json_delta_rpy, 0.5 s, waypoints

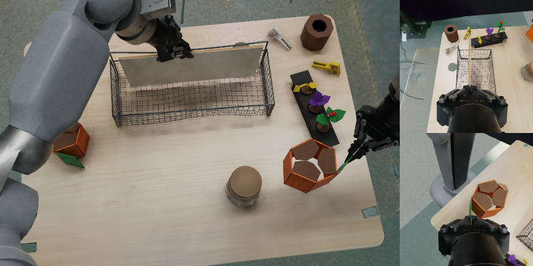R 323 -266 186, -34 37 -86, 74 68 0, 2. L 585 12 182, 8 -48 -87, -99 2 -10, 5. Camera 100 46 1077, 33 -4 -94, -11 -99 0

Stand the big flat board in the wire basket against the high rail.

{"right": {"position": {"x": -0.1, "y": -0.2, "z": -0.1}, "grip": 0.00}, "left": {"position": {"x": 12.9, "y": 3.4, "z": -11.0}, "rotation": {"roll": 0.3, "pitch": 4.0, "yaw": 0.1}, "grip": 0.00}}
